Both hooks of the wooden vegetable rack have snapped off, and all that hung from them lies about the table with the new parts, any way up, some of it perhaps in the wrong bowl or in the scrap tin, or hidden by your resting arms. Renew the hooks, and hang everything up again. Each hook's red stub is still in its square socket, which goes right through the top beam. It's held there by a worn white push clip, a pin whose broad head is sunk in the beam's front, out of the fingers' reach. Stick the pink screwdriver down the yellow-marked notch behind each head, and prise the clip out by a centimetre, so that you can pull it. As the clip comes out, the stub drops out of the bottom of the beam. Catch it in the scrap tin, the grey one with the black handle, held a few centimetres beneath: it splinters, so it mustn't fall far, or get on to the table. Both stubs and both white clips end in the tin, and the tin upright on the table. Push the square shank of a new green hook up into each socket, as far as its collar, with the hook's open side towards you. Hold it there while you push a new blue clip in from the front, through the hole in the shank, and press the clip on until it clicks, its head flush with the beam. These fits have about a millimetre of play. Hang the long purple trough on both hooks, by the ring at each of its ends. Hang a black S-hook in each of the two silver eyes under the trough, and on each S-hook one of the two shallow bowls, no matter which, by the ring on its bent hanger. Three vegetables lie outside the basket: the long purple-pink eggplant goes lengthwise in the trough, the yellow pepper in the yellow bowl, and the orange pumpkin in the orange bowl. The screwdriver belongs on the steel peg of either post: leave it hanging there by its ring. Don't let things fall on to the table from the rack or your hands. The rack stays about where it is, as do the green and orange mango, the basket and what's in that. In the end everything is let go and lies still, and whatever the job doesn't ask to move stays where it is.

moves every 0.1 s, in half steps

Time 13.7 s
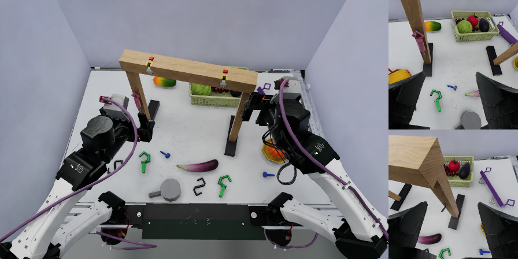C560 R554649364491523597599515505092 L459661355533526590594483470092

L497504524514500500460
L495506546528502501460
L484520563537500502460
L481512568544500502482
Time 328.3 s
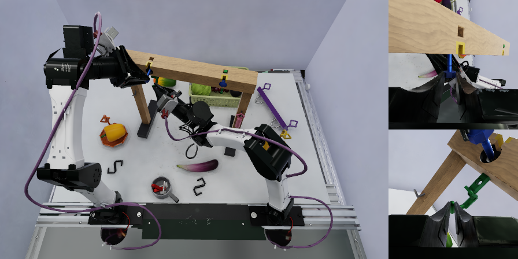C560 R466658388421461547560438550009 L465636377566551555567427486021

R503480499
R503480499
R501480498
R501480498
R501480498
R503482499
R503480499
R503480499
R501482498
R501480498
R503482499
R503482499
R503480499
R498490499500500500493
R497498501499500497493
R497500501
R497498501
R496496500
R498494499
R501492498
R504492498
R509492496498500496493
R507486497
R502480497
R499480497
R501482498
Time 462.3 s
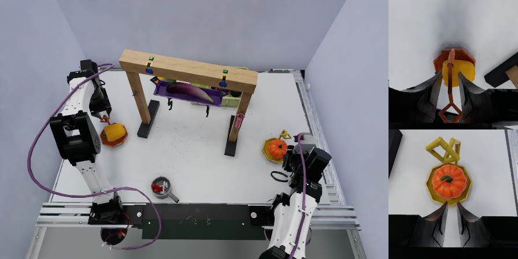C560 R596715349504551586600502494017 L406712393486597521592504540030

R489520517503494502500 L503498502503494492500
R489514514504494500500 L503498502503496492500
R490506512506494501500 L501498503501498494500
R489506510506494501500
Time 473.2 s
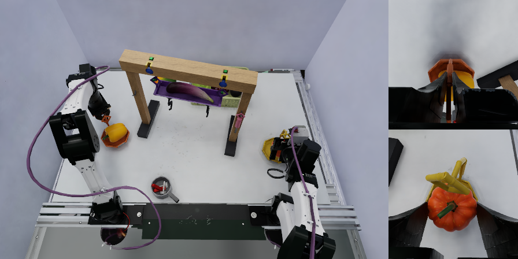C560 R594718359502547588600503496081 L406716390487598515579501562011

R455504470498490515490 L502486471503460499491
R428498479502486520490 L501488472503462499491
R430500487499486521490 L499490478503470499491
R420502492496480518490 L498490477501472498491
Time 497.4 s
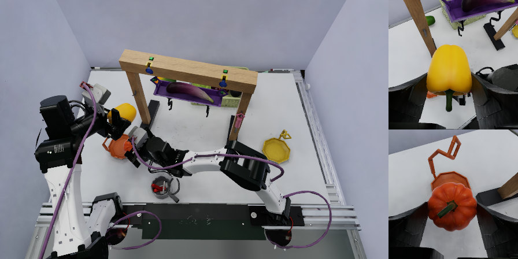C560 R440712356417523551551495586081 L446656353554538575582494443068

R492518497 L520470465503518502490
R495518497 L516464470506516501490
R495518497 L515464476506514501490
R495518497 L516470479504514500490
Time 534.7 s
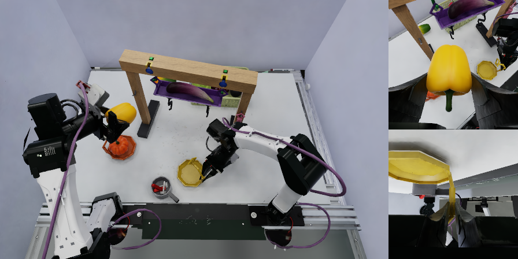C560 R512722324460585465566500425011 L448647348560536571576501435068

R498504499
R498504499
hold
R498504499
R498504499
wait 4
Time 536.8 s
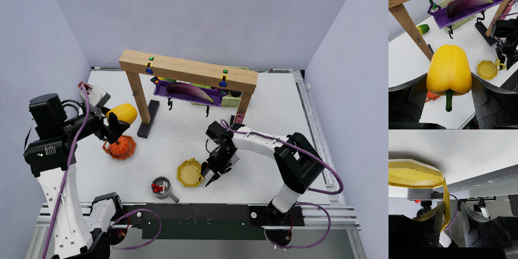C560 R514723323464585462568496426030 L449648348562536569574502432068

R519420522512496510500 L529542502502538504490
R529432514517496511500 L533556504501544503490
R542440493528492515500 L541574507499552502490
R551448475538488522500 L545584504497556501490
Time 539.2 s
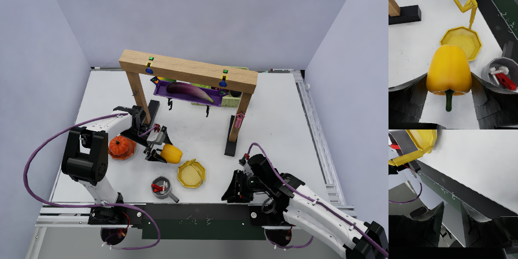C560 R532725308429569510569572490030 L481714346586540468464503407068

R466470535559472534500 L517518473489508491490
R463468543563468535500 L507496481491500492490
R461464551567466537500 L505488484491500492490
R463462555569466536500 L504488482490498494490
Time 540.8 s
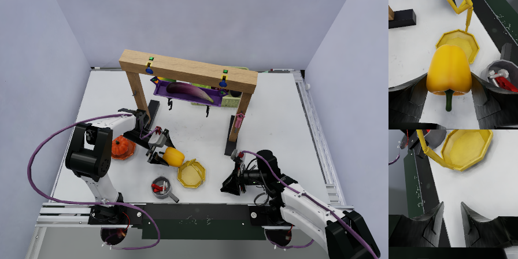C560 R529726320408538511531550581030 L482715344587536465462502407068

R470412526578472516500 L498498492
R460410522575472516500 L500498493
R456410522569474517500 L500500493
R456412529565478517500 L499500494
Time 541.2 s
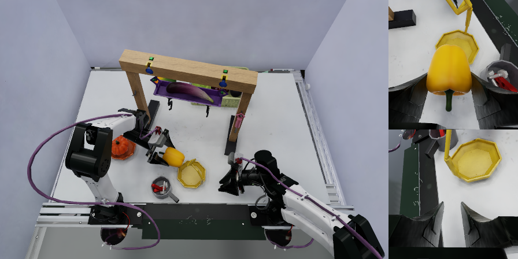C560 R525721319406533506517531594030 L482715344587535465462502407068

R467420534553488517500 L499500494
R469420535546490517500 L499500494
R473424532540492516500 L499500494
R469422530537490516500 L499500494
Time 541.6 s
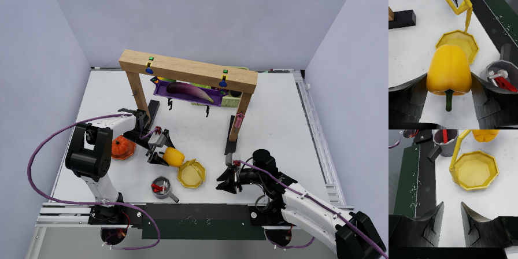C560 R523718320405532505512521597030 L482715344587535465462502407068

R470422529537490516500 L499500494
R470424529537490516500 L499500494
R471424527537490516500 L499500494
R472424525534490517500
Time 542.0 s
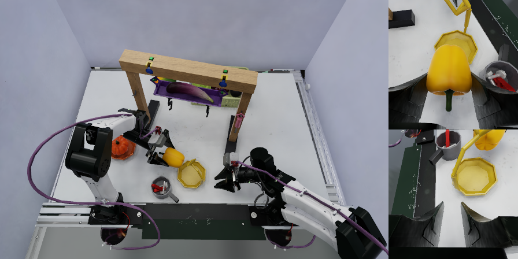C560 R521716320405531502508516598030 L482714343587535465462501407068

R477428526532494517500
R480432525529496518500
R482436524527496517500
R483438523525496516500
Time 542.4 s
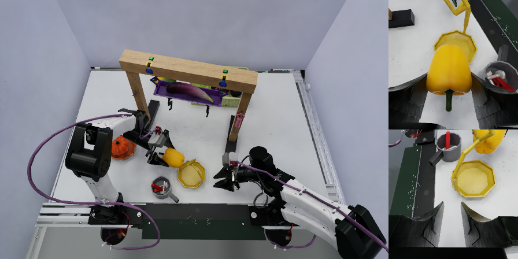C560 R520716321405531502507514599030 L482715343587535465462500407068

R484440521524496515500
R484438521524496515500
R484438521524496515500
R484438521524496515500
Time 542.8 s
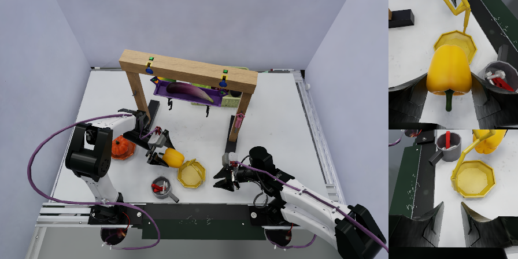C560 R520716321405531502506513599030 L482715343587535465462500407068

R484438521523496517500
R484438521523496517500
R484438521523498517500
R484438521523496517500
R484438521523498517500
R486438519523496517500
R486438519521498516500
R486438519523496517500
R486438519521496516500
R486438519523496517500
R486438519521498516500
R486438519521498516500
R486438519521498516500
R500500500500500500500
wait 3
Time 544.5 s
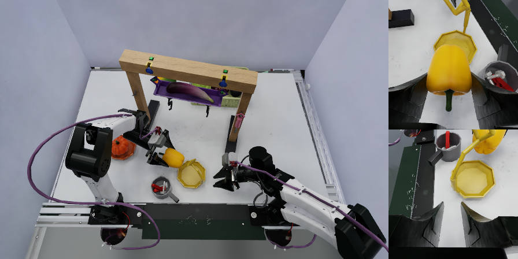C560 R520716321405531502507513599030 L482715343587535465462500407068

R500494500
R500496500
R500496500
R500496500
R500496500
R500496500
R500496500
R500496500
R500496500
hold
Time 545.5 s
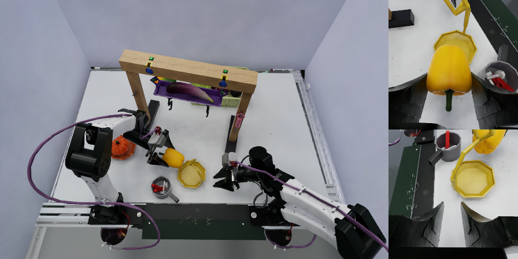C560 R520716321405531502507513599030 L482715343587535465462500407068

hold
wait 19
R502490504500504504500
R504480505497506508500
R505472508501508510500
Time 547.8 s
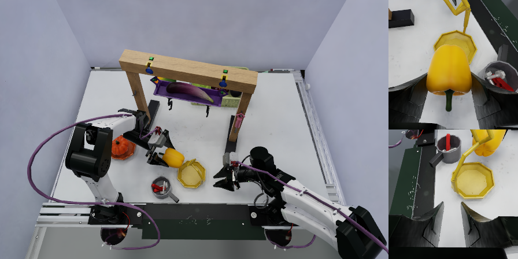C560 R520714321404529503507512599030 L482715343587535465462500407068

R504472512503506511500
R502482508503504507500
R497488508504500505500
R491486506508498503500
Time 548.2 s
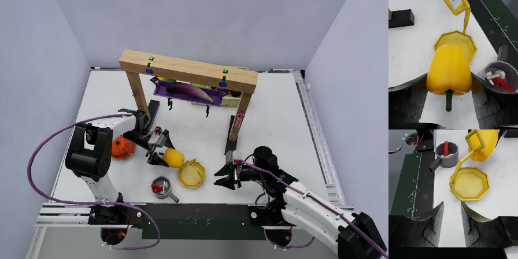C560 R521712322404526505508511599030 L482715343587535465462500407068

R487482509511496502500
R485478509514494504500
R481472512518494504500
R480468513518494504500
R481464512517494506500
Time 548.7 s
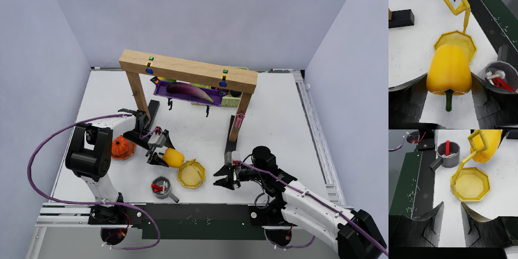C560 R520712321404526503506509599030 L482715343587535465462500407068

R485466517516498505500
R489472514513500506500
R490474512511500505500
R488476511511500505500
R488476511510500504500
R490478512510500504500
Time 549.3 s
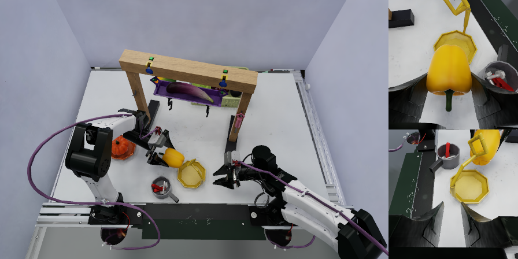C560 R519711322403526503505508600030 L482715343587535465462500407068

R490476512510500504500
R490476512511500505500
R490476512511500505500
R490476512511500505500
R490476512510500504500
R490476512510500504500
R490478512510500504500
R491482511508500503500
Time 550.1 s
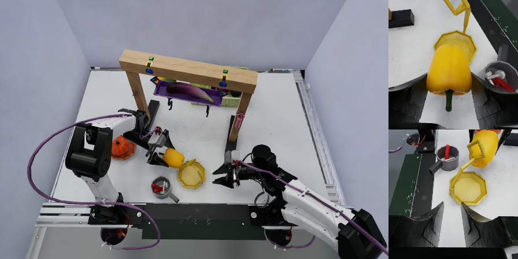C560 R519710322403525503505506600030 L482715343587535465462500407068

R492484509508500503500
R492484509508500503500
R492484509507500504500
R494484510507500504500
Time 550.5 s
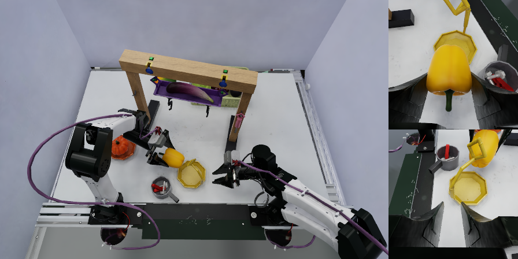C560 R519710322403525503504506600030 L482715343587535465462500407068

R494484510507500504500
R495484508505500503500
R496486507
R496486507
R496486507
R496488507
R496488507
R496488507
R496486507
R496486507
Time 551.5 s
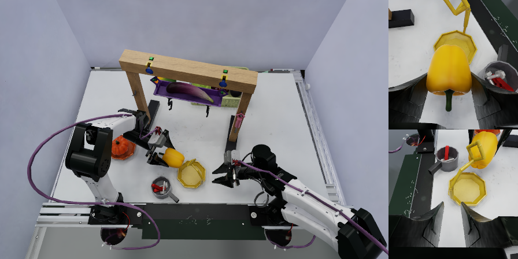C560 R519709323403525503504505600030 L482715343587535465462500407068

R496488507
R497492505
R497492505
R497492505
R497492505
R497492505
R498492503
R498492503
R498492503
R498494503
R498494503
R498494503
R498494503
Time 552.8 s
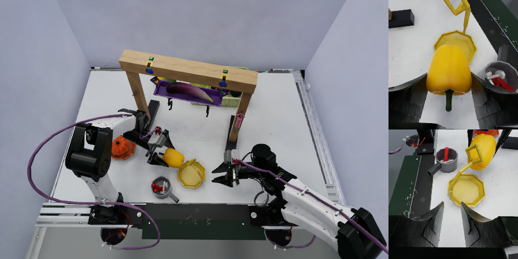C560 R518708323403524503504504600030 L482715343587535465462500407068

R499496502
hold
hold
hold
L511502497
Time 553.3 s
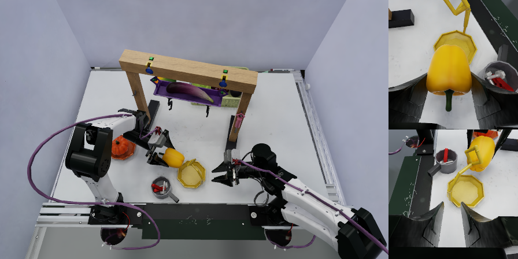C560 R518708323403524503504504600030 L482715343587535465462500407068

L523504498499500497490
L526504493
L525502494
L518502497
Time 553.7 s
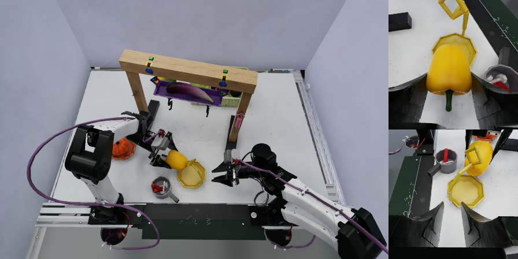C560 R518708323403524503504504600030 L485716341586535463460501408068

L517500499
L518500497
L518500497
L520498498
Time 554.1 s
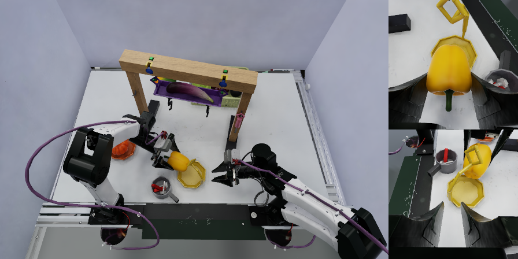C560 R518708323403524503504504600030 L487716340586535464461502408068

L520498498
L518500497
L518500497
L517498499
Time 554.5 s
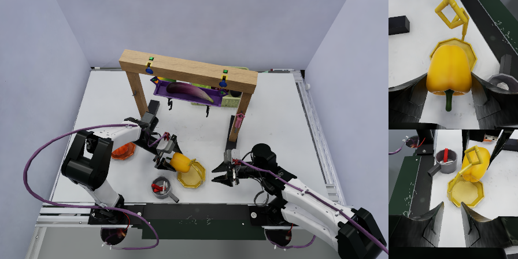C560 R518708323403524503504504600030 L490716339586536464461501408068

L519498500
L518498497
L518498497
L518500497
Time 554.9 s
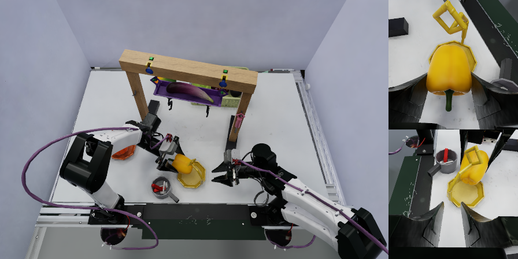C560 R518708323403524503504504600030 L492717337586535464461501408068

L519500500
L518502502
L518502502
L516504501
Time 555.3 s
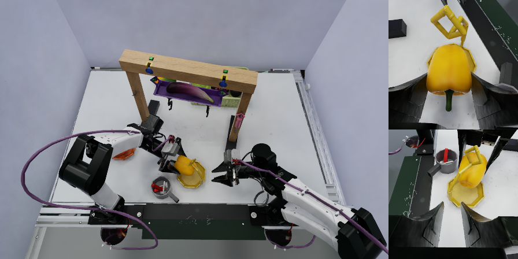C560 R518708323403524503504504600030 L494717336586535464461500408068

L516502501
L518504502
L518504502
L518504502
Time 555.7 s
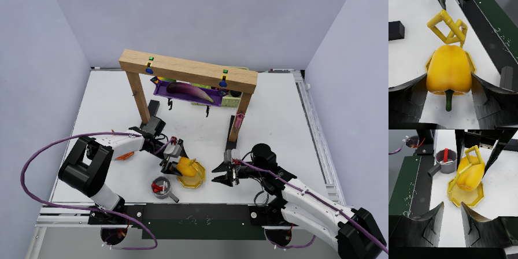C560 R518708323403524503504504600030 L496718334586534463461499408068

L517504503
L516504505
L517506506
L517508503
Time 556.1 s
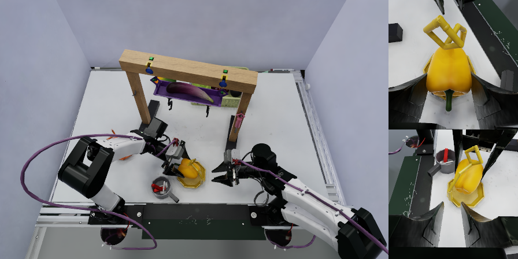C560 R518708323403524503504504600030 L498719333586533462461499408068

L518508504504498500490
L515512507506498499490
L512514510507496500490
L509522513504496500490
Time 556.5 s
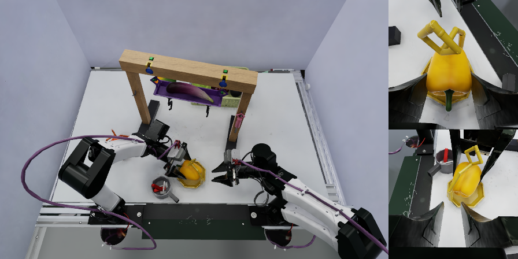C560 R518708323403524503504504600030 L499720332587532462460500408068

L506524513503496502490
L505526515503496502490
L503532511502496504490
L502536508499496506490
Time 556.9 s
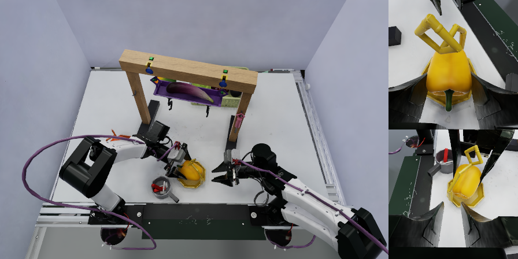C560 R518708323403524503504503600030 L500721332587532462460502408068

L500536507499496506490
L501530510499496506490
L501526510499496506490
L501520510500496504490
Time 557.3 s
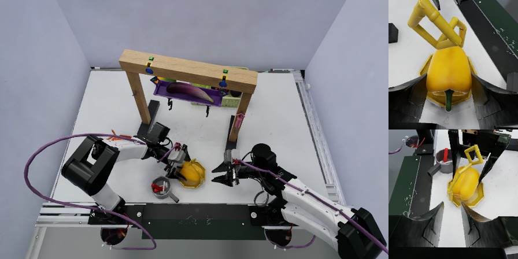C560 R518708323403524503504504600030 L500723332587532462460501408068

L501520510500496504490
L501518510500496504490
L501518510499496506490
L501518510499496506490
L501518510499496506490
L501518510499496506490
L501518510499496506490
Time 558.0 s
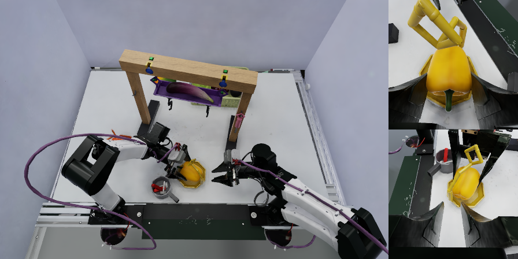C560 R518708323403524503504504600030 L500723332587532462460501408068

L501518510499496506490
L501516510500496504490
L502510508
L500504507
